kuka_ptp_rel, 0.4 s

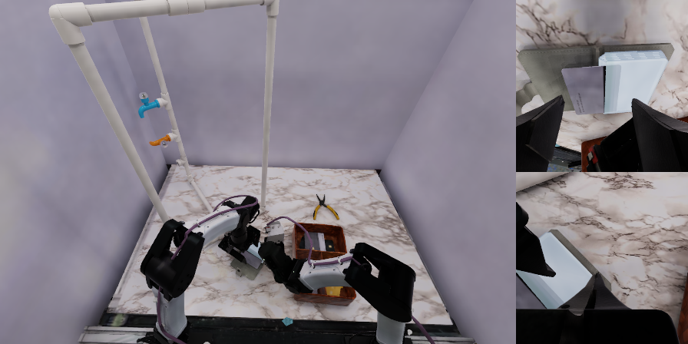R joints 59 110 50 25 40 23, 308 24 32, 87 21 -45, 23 -97 1, 0. L joints -30 106 73 -52 0 -88, 281 101 37, 5 -3 -100, 85 -53 6, 68. Camera -85 68 834, 71 0 -71, 2 -100 1

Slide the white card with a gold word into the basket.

R: PTP_REL {A1 -0.02, A2 -0.03, A3 -0.05, A4 0.04, A5 -0.01, A6 -0.02}
L: PTP_REL {A1 0.05, A2 -0.06, A3 -0.02, A4 0.01, A5 0.00, A6 0.05}
L: GRIP(68.3)
